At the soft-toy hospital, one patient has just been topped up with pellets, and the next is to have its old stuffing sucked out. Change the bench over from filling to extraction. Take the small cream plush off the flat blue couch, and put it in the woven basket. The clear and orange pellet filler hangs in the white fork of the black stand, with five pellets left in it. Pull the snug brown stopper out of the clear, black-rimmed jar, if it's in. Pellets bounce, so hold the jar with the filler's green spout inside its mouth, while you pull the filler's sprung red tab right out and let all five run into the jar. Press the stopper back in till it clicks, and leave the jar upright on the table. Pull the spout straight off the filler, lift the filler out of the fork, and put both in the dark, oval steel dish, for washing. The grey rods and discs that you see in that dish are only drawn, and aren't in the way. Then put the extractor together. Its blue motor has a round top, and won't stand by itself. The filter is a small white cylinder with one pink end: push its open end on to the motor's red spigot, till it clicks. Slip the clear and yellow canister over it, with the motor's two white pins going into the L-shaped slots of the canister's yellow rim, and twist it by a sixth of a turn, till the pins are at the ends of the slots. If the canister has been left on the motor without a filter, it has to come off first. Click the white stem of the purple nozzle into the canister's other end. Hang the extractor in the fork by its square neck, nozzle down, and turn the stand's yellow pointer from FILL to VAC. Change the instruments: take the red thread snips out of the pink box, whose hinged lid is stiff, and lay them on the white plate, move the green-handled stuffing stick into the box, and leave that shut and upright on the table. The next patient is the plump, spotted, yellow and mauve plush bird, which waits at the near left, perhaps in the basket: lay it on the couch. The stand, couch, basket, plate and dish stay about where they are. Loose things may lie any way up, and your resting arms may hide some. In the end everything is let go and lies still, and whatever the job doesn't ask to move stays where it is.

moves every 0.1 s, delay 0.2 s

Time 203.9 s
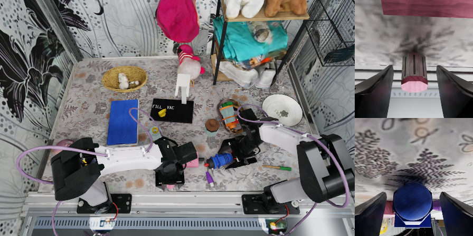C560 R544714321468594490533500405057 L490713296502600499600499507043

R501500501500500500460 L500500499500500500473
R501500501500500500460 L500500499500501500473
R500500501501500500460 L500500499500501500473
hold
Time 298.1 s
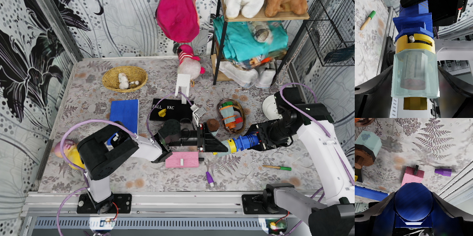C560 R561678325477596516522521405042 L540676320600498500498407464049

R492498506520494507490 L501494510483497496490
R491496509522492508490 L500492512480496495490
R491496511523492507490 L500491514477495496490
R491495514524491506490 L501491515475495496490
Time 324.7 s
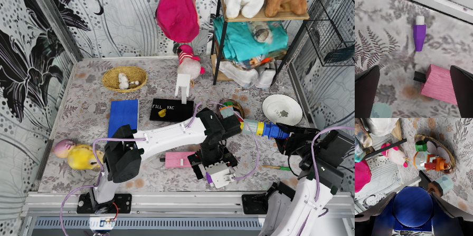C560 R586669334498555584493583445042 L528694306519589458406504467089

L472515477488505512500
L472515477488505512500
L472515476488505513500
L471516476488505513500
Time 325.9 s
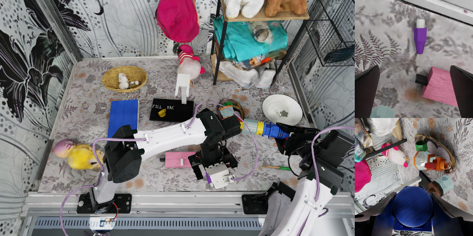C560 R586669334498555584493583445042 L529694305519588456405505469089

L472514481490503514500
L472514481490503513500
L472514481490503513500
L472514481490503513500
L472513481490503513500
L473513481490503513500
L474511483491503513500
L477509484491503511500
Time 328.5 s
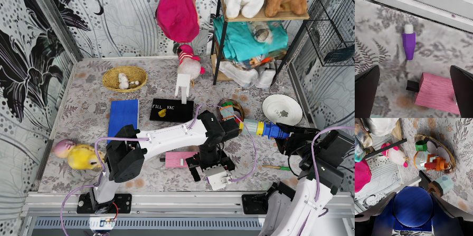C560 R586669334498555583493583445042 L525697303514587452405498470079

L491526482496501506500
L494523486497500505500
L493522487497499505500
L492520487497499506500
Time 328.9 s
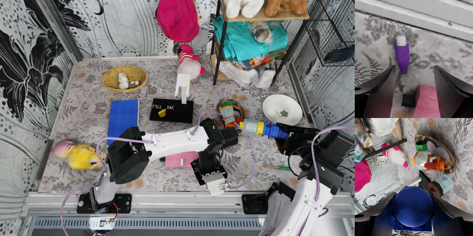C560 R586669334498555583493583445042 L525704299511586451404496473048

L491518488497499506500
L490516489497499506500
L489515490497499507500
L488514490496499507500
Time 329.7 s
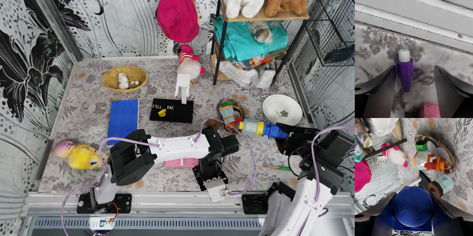C560 R586669334498555583493583445042 L526710297512587452404498473048

L487506492496499507500
L486506492496499507500
L486506492496499508500
L486506492496500508500
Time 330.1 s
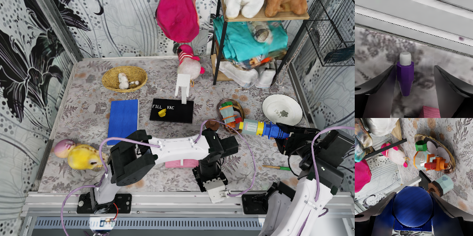C560 R586669334498555583493583445042 L526712296512587452404498472048

L485505491496500508500
L486505491496500507500
L486504492496500507500
L486504492496500507500
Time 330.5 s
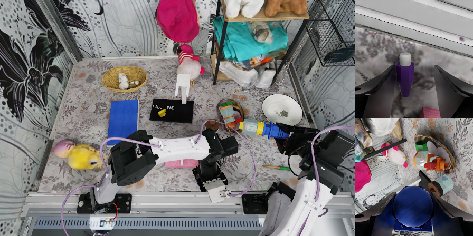C560 R586669334498555583493583445042 L526712296512587452404498472048

L486504492496500507500
L486504492496500507500
L486504492496500507500
L486503492496500507500
L487503493497500506500
L491501495498500505500
L493501496499500503500
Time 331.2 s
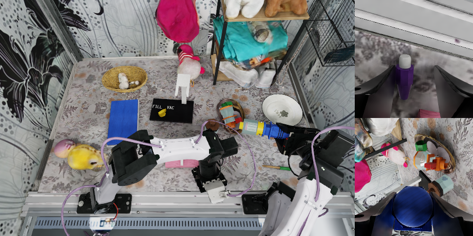C560 R586669334498555583493583445042 L525713295510586450404495472048

L493501497499500503500
L493501497499500503500
L493501497499500503500
L493501497499500503500
L494501497499500503500
L493501497499500503500
L494501497499500503500
L494501497
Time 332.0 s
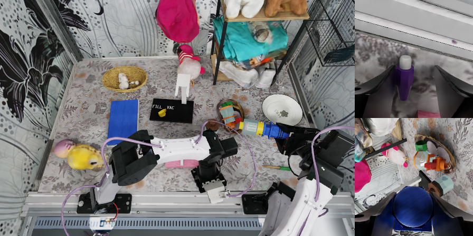C560 R586669334498555583493583445042 L524713295509586449404494472048

L494501498
L495501498
L495501498
L495501498
L495501498
L495501498
L496501498
L496501498
L496501498
L496501498
L496501498
L496501498
L496501499
L496501499
L497501499
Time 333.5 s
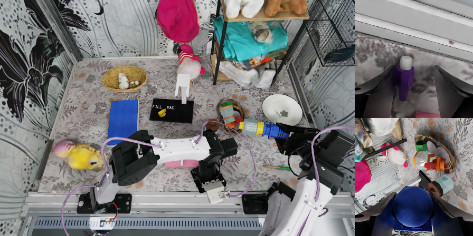C560 R586669334498555583493583445042 L524713295508586449404492472048

L497501499500500501460
L497501499500500501460
L498501500500500501465
L498501501501499501479
L499501501501499501479
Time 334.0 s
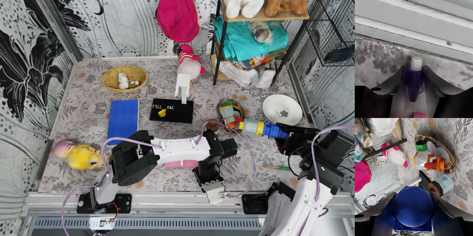C560 R586669334498555583493583445042 L523713294507585448404492473022

L499501502501500500479
L499501502
L499501502
L499501502
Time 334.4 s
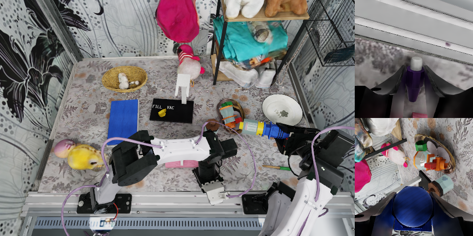C560 R586669334498555583493583445042 L523713294507585448404491472022

L500501502
L500501502
L499501502
L500501502
L500501502
L500501502
L499501502
L500501502
L499501502
L500501502
L499491502
L499480502
L499467505
L503455510
L510445516502500495490
L512441520503500493490
L508455517503500494490
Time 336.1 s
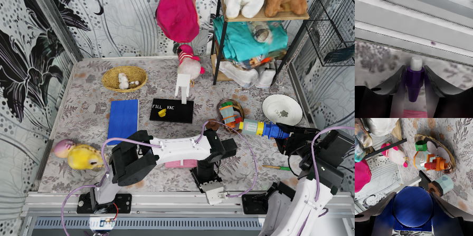C560 R586669334498555583493583445042 L520709293502584446405484473022

L504468515503500495490
L503479511503500495490
L506481510503500494490
L509482511504500493490
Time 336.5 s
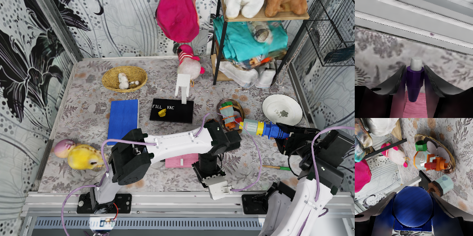C560 R586669334498555583493583445042 L521700295502584446405484473022

L510482512504500492490
L510482512504500492490
L511482512504500492490
L511482512504500492490
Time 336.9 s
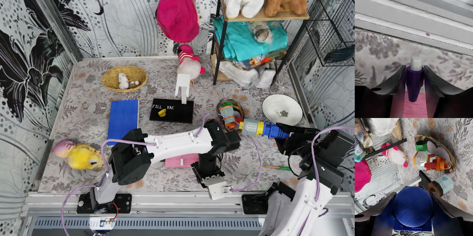C560 R586669334498555583493583445042 L520700294500584446405482473022

L511482512504500492490
L511482512504500491490
L511482513504500491490
L512483513504500491490
L500500500500500500490
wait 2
L501498503
L503498503
L503498503
L503498503
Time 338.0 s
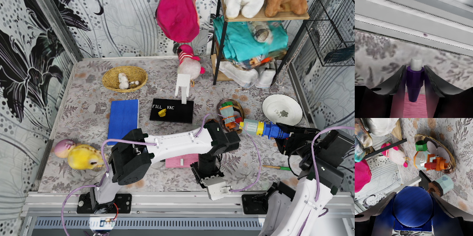C560 R586669334498555583493583445042 L519700294499584445406481473022

L503498503
L503498503
L503498503
L503498503
L503498502
L503498501
L503498501
L501493506497489503490
L499487512494479507490
L497481517491467511490
L498476522489459513490
L498473522487455514490
L498471519486454515490
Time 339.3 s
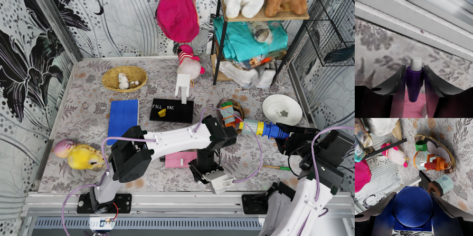C560 R586669334498555583493583445042 L518699297503581442414473457022

L499470518486454515490
L500469517486453515490
R485510495491495504490 L501467518487453514490
R471520490482489508490 L502465519487453513490
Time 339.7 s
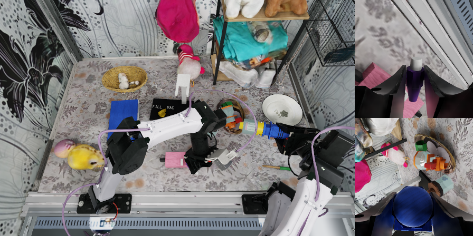C560 R586669334498555583493583445042 L514694305518575437451451428022

R454532485472484513490 L502463520489455510490
R448539480466483515490 L503463519491457509490
R450541478464484515490 L502466516492462508490
R454538477465486513490 L502471514492465507490
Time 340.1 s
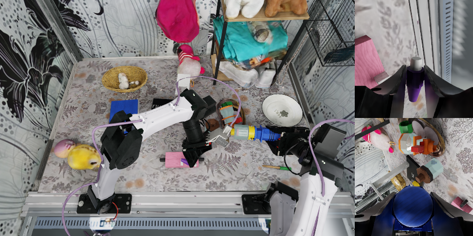C560 R573676332477569569498570429042 L513688311532573439495437422022

R462532480469490511490 L503476512493470505490
R465526483473491510490 L502479512495474504490
R471521485478493508490 L504482510498482501490
R475517486481494508490 L505484507500489498490
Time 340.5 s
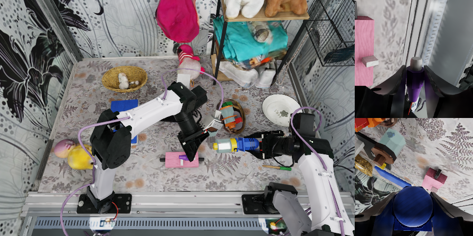C560 R560686327459582540505546411042 L512683314540572444523433430022

R483510490488497506490 L505487505502494496490
R490504493493499505490 L504488504503497495490
R494501494496500504490 L504489504504498494490
R496500494497500503490 L504489504504499494490
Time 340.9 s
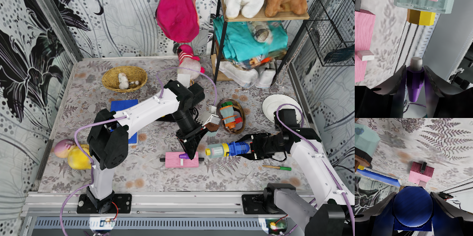C560 R554692325452585523509530405042 L512682315543573446534432435022

R496501493497500503490 L504489504504499493490
R496501493497500503490 L504488504504499493490
R496501493497500503490 L503488504504499493490
R496501492496500503490 L503488504504499493490
R496501492496500503490 L503488504504499493490
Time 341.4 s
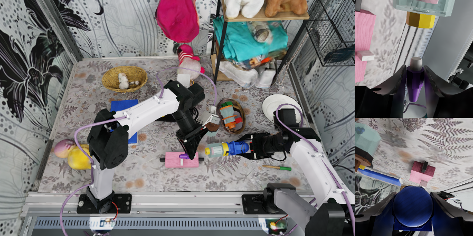C560 R553691325452585523508530405042 L512682315543573446534432435022

R496501492496500503490 L504488504504499493490
R497501492496500502490 L504488504504499493490
R497501492496499502490 L504488504504499493490
R497501492496499502490 L504488504504499493490
R497501492497499502490 L504488504504499493490
R496501492497499502490 L503489504504499494490
R497501492497499502490 L502492504502499496490
R497501492497499502490 L501498503
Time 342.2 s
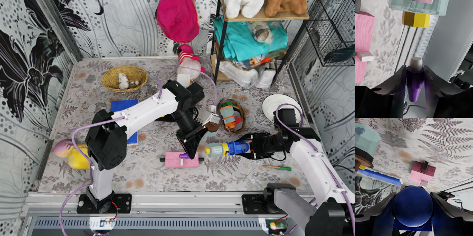C560 R553691325452585523508530405042 L512680315546572448532432434022

R497501492497499502490 L501502502
R497501492497499502490 L501503502
R497501492497499502490 L501503501
R497501492497499502490 L501503501
